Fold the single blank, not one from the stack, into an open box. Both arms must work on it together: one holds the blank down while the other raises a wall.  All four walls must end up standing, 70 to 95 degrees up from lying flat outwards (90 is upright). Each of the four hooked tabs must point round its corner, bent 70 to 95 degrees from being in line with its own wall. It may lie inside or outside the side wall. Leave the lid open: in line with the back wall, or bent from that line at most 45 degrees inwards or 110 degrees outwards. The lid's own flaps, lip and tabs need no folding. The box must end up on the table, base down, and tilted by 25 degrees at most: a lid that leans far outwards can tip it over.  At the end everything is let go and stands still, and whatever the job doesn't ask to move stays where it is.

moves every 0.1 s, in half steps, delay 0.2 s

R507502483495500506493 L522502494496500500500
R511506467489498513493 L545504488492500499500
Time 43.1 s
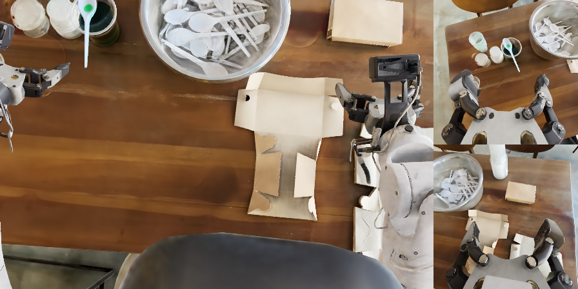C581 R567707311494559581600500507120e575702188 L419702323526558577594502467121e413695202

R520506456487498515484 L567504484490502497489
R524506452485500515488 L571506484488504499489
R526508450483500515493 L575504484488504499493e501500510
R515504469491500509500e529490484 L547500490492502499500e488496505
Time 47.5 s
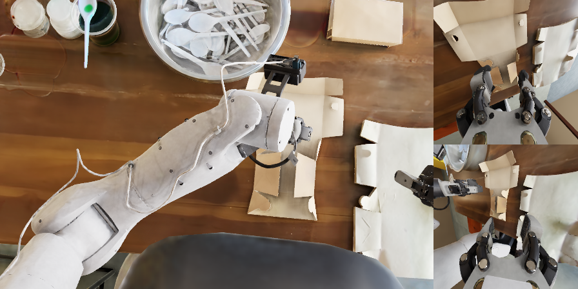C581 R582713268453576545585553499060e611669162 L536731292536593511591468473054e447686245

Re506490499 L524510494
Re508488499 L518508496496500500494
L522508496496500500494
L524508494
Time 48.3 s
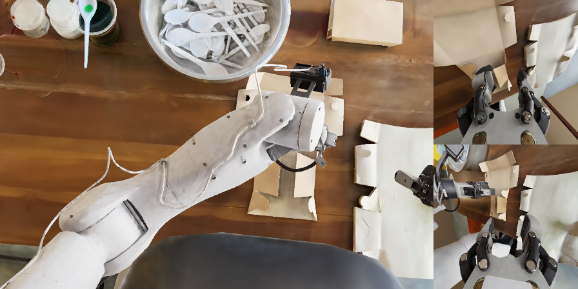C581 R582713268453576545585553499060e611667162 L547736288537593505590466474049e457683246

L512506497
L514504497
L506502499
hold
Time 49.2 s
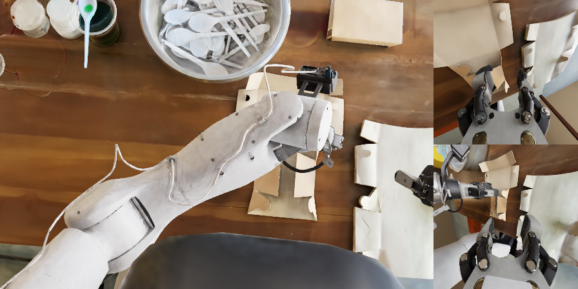C581 R582713268453576545585553499060e612667162 L550738288537593504590466474047e459682246

L512566495498500500493
L513544493496500500489
L508526495498500502492
L504512500500500500467
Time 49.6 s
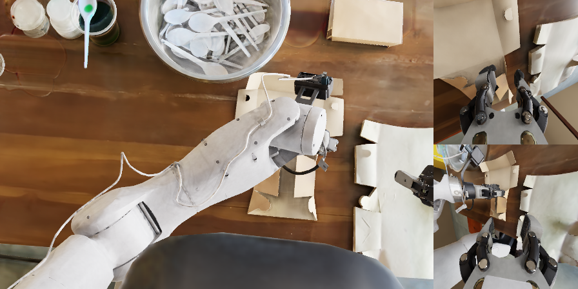C581 R582713268453576545585553499060e612667162 L551749288537593504590465474035e461683244

L502502500500500500470
L500500500500500500485
hold
hold
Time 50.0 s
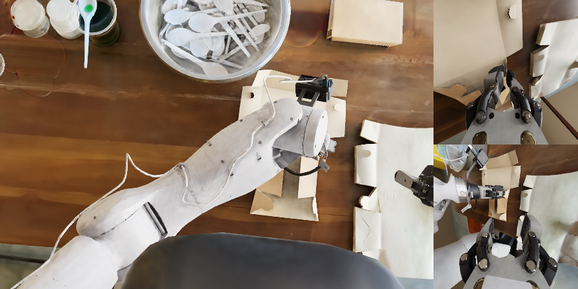C581 R582713268453576545585553499060e612667162 L551751288537593504590465474002e463682243

hold
hold
hold
L491500487
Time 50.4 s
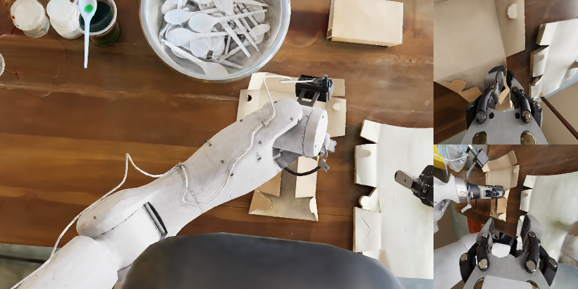C581 R582713268453576545585553499060e612667162 L551751288537593504590465474002e463682243

L484500475500504500498
L472504458498514500498e456518500
L466502451500520500499e446520501
L462502449502528502499
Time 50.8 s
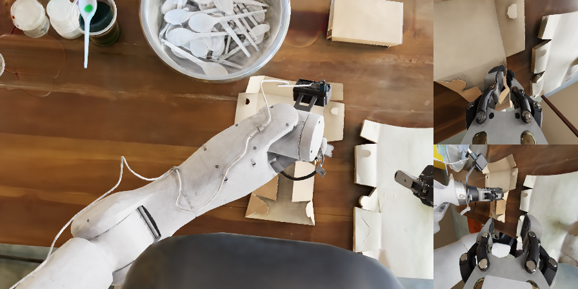C581 R582713268453576545585553499060e612667162 L549751284537593502589465471002e459684242

L465502447500534500498
L466502455500536500498
L464502459500536500499
L465500465500538500498
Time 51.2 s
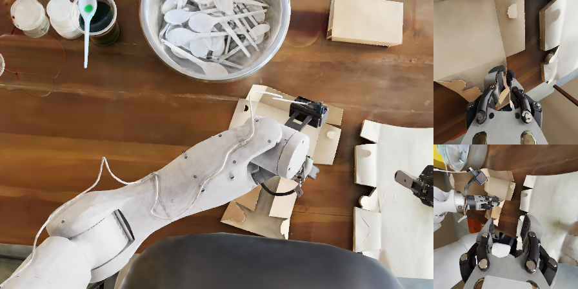C581 R582713268453576545585553499060e612667162 L542751274537593494581465453002e450687243

L465500469500536502499
L466500477502536502498
L466500479502536500499e470480531
L464500483500536500498e471476535
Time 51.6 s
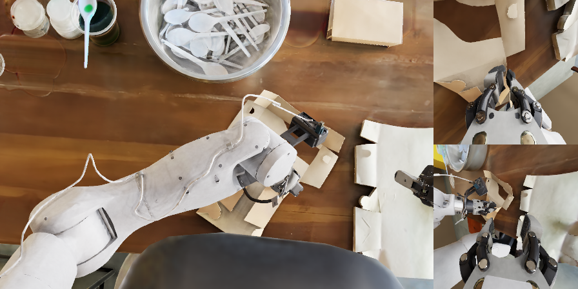C581 R582713268453576545585553499060e612667162 L535751267533593484565465433002e443686245

L461500487502538502498
L461500485502536502499
L462500483502536500499
R485506485498500502500 L462500483500536500498e478474530
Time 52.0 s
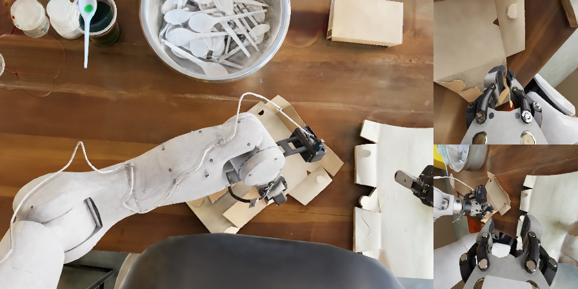C581 R582713268453576545585553499060e611667162 L528751262528593476544465417002e438683250

R470514472496500504500 L461500485500536500499e481468536
R455522462495500506493 L459502495504534502498
R446528458493498509493 L465502493502532502499
R457522467495498506500 L477500492500522502498
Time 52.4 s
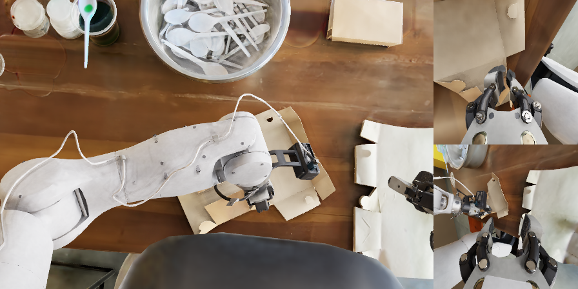C581 R578715265451575544584555498058e610667159 L521751259521593469520465409002e434679255

R457524471495500506495 L475500494500522500499e492470527
R447532470493500507495 L469500493500528500498e491462533
R456528474493498507500 L470502503502524502498
R454530482493498509494 L474500498502524502498
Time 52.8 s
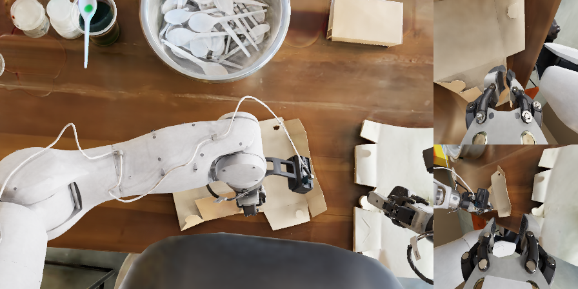C581 R569720259448575541581559496050e606668155 L516751256515593465502465406002e433675258

R449540486493500509494 L468500497500528500499
R457534490495498506500 L474500498500522500498e496468524
R462534499496498504495 L482500500500512502498e500464526
R462536507498500502495 L484500503502512502499
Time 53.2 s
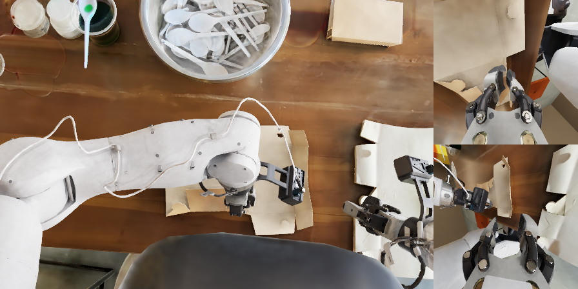C581 R561727255444574537578562494044e605669155 L511751256509593464486465407002e432672261

R464532505e489526515 L488500501502510500498
R474522504e489522509 L492500501502508500499
R478518506 L494500501e505476516
R483518507 Le507472517
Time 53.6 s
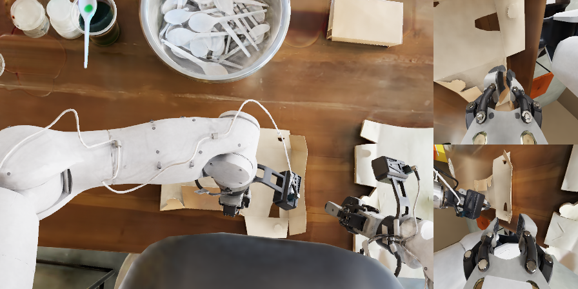C581 R553734255442574535577563493039e604673157 L508751255505593463478465409002e432667265

R484516505 L496500504
R488512505
R490510503 L500500498500502500499
R490510503
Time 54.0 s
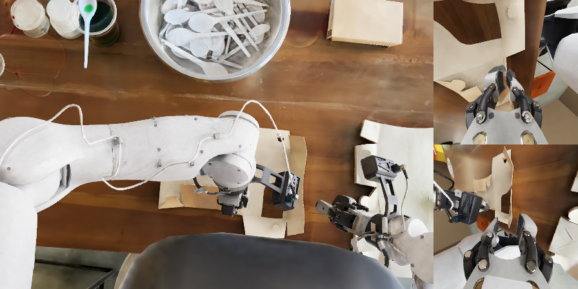C581 R550737256442574535577564493039e603675159 L507751256505593464477466409002e432664267

R490510505 L498500500e507480511
R490510505 Le507478513
R492506505 L496500504
R496502502
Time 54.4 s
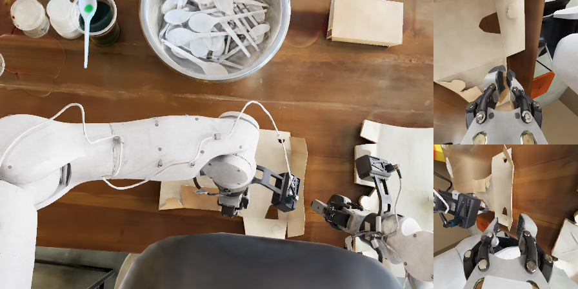C581 R548740257442574535577564493039e603676160 L507751255505593464476466409002e432662268

hold
hold
hold
hold
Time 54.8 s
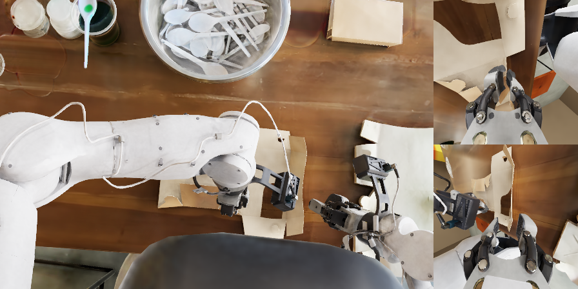C581 R547740257442573535577564493039e602677160 L507751256504593464476466409002e433661268

hold
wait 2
R492526505498500502500
R485550509498502504500
R473554516500502504494
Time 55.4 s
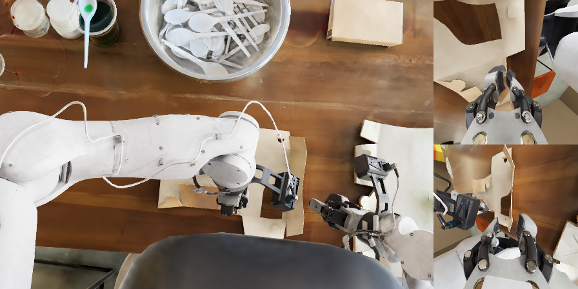C581 R547741257442573535577564493039e602678161 L507751255504593464476466409002e433661268

R465548519500500502494
R473530516500498502489 L500500500500502500529
R485514509500500502492 L500500500500502500529e506490505
R494504504502500500469 L499490494490494499536e499490506
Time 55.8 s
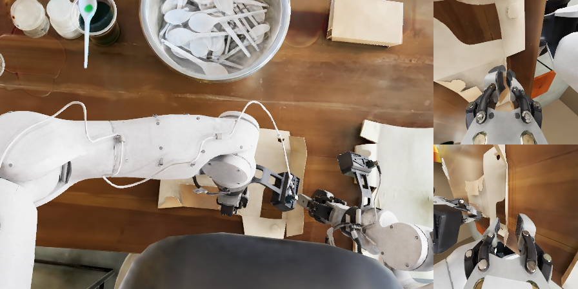C581 R542751260441573535575565492032e599683164 L507751255504593464476466409006e433661268

R498502500500500500472 L499482490482486498520
R500500500500500500486 L497480492480484498520
L499480488480484498512
L499480488480484498516
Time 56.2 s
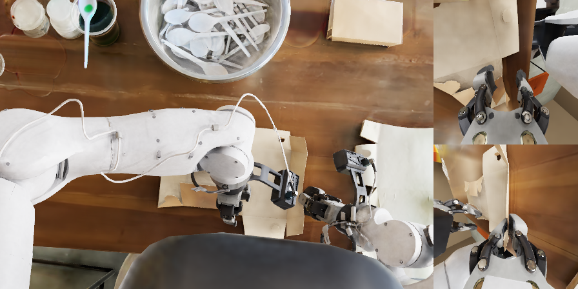C581 R541752261441572536575565492002e598685166 L507749253508589456480458411047e432660269

L499480488478484496511
L497492488488490497506
L495504486
L494502472
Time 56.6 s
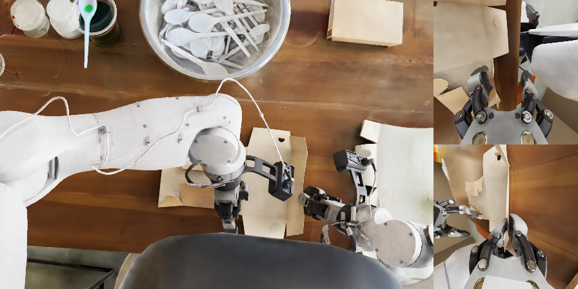C581 R541752261441572536575565492002e598685166 L507745251514582445488446417065e429660268

L489498465
L492500471
L494502480
L500494504e505490508
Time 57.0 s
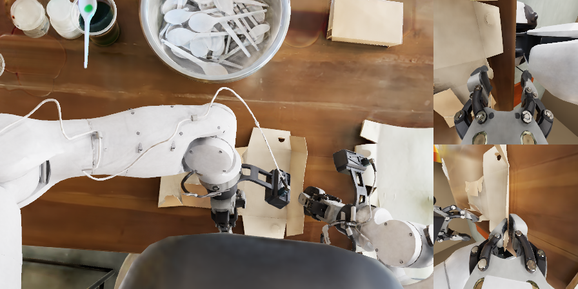C581 R541752261441572536575565492002e598685166 L506745246515582445489446417065e426661268

L506486522e511484511
L478484530
L446484525
L432482524
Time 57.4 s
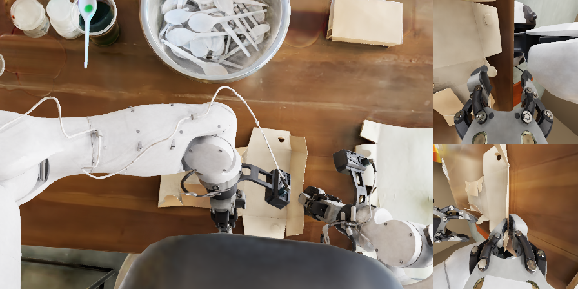C581 R541752261441572536575565492002e598685166 L506743247515581444489445417065e426660268

L432488522
L431496520
L429500520
L457500514
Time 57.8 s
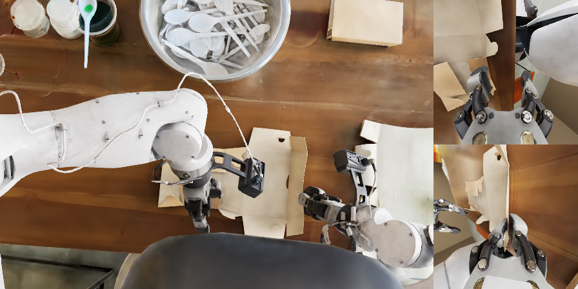C581 R541752261441572536575565492002e598685166 L492740252516582444489445417065e414655267

L457498514
L441496517
L428496524
L457498514
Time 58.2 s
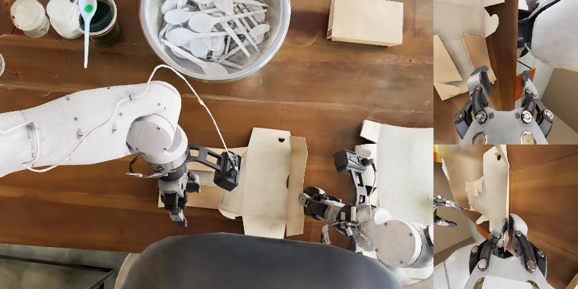C581 R541752261441572536575565492002e598685166 L481740255516581444489445417065e407653265

L488518495
L500538480
L502532474
L502516476
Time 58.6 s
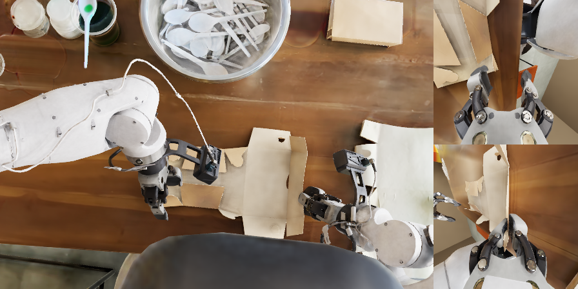C581 R541752261441572536575565492002e598685166 L474742257516582445489446416065e402651263

L504500474
L503492468
L501494470
L502498472
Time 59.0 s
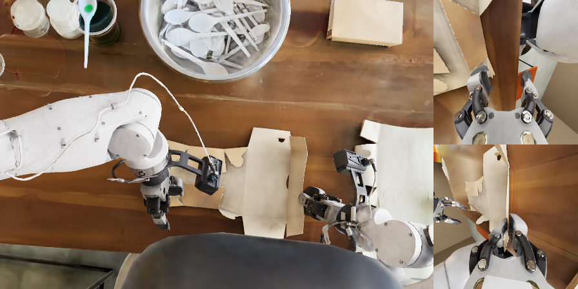C581 R541752261441572536575565492002e598685166 L474745252515582445489446417065e402654262

L500500478
L501500484
L500498496
L498494504
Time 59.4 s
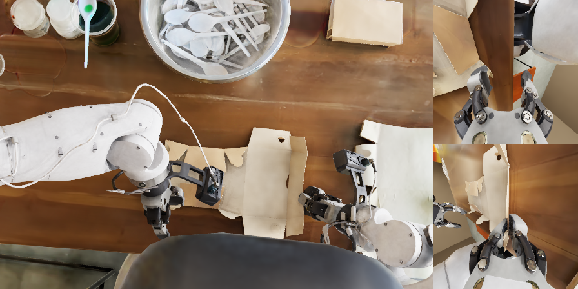C581 R541752261441572536575565492002e598685166 L475744248515582445489446417065e400653261

L499492510
L499494514
L499494514
L499494510
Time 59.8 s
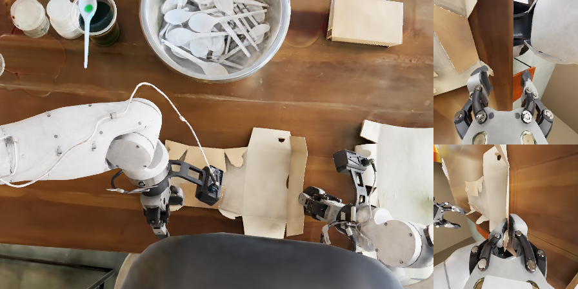C581 R541752261441572536575565492002e598685166 L475743249515582444489445417065e400653261

L500496504
hold
hold
hold
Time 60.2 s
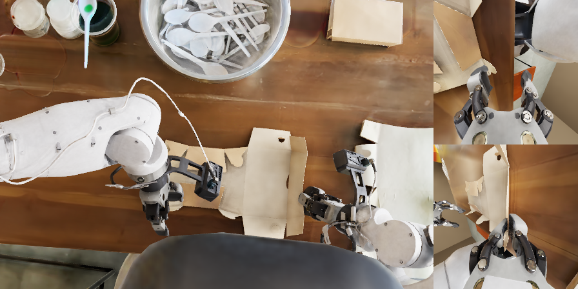C581 R541752261441572536575565492002e598685166 L474742250515582444489446417065e400652262

L524496520
L545492538
L559492551
L556504549
L554516548
L552522546
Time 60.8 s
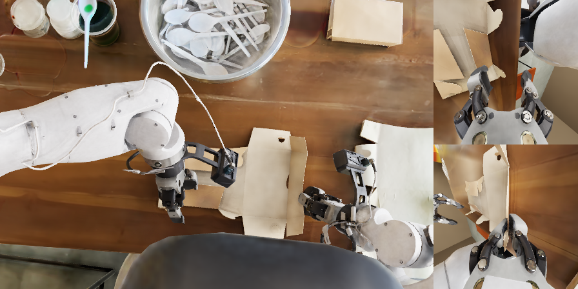C581 R541752261441572536575565492002e598685166 L483741257515581444489445417065e409653266

L530534518
L509544489
L495534470
L497516464
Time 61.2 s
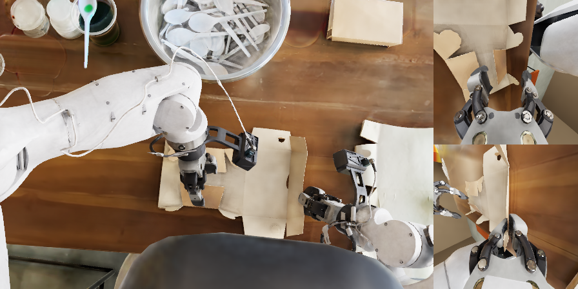C581 R541752261441572536575565492002e598685166 L491746264516582445489446417065e419657268

L497494466
L495478468
L495472466
L495474462
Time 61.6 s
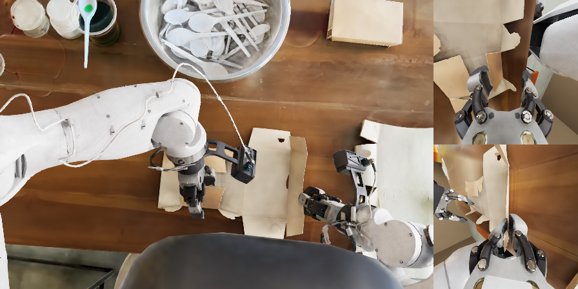C581 R541752261441572536575565492002e598685166 L491748258516582445490446417065e417658267

L497482460
L495490460
L495496470
L496500480
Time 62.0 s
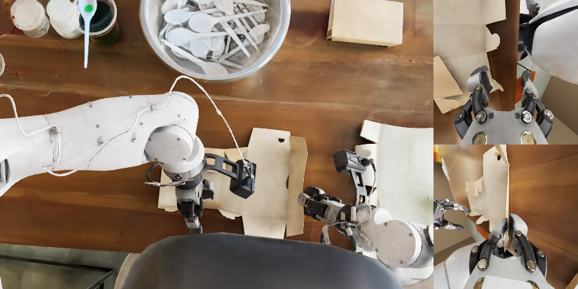C581 R541752261441572536575565492002e598685166 L490744251516582445489446417065e413657266

L500494502
L502488520
L511482533516500497500
L521480534529498492500
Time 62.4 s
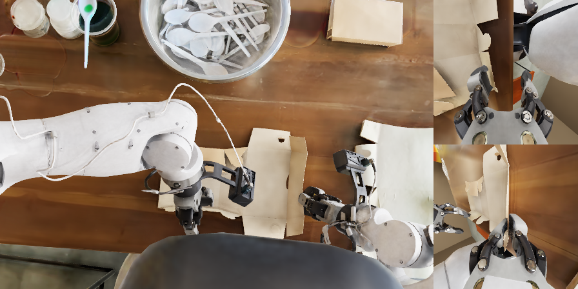C581 R541752261441572536575565492002e598685166 L489743248515581444489445417065e411656266

L522478526533498489500
L520482524535498489500
L522486520533498489500
L520492520533498489500
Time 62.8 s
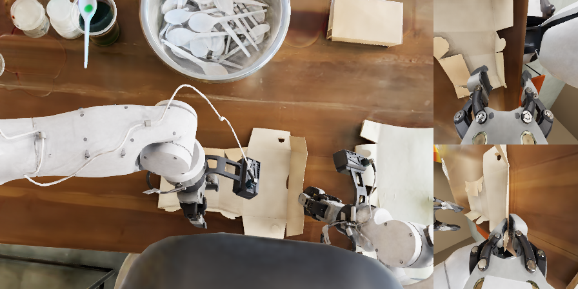C581 R541752261441572536575565492002e598685166 L493739256520591463489465407065e409653266

L518494521533498489500
L517496517533498491500
L517498515533498491500e489516487
L517498511531498489500e491520485
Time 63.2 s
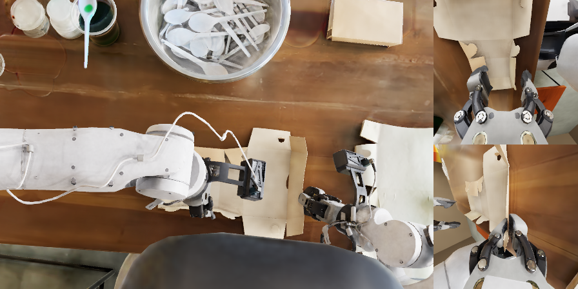C581 R541752261441572536575565492002e598685166 L497737262528595489489491401065e405652265

L515498511531498489500
L515500513531498491500
L517502513531498491505
L519502512531498491505
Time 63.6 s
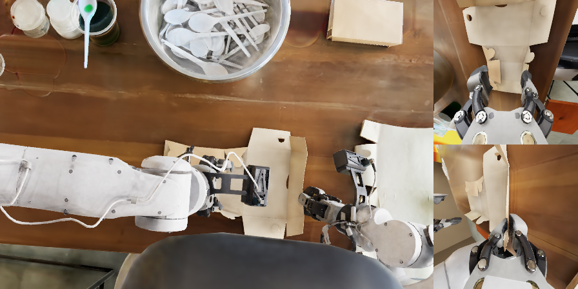C581 R541752261441572536575565492002e598685166 L501736267535593515492518402065e404655263

L519502512531498491500
L519502514531500491500
L521508516531500491500e517534491
L520514520532498493500e521538488
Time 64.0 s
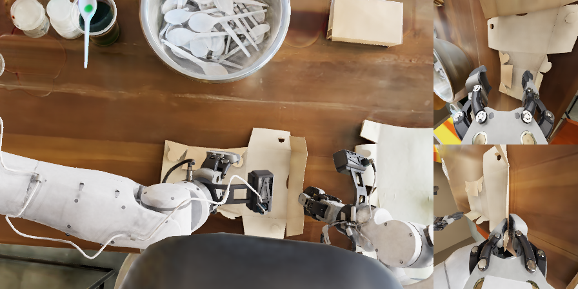C581 R541752261441572536575565492002e598685166 L505735272541583539497543410070e406658262

L510516505516498497500
L508520501508500499500
L509520511510500497500
L509522507510500497500
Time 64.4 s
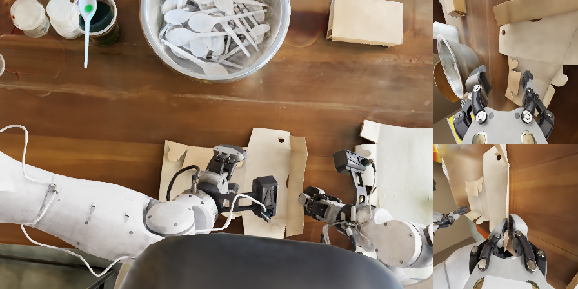C581 R541752261441572536575565492002e598685166 L508737276544573553500559419070e410663261

L506518505508500499500
L506516501506500499500
L506514503506500499500
L504514504506500499500
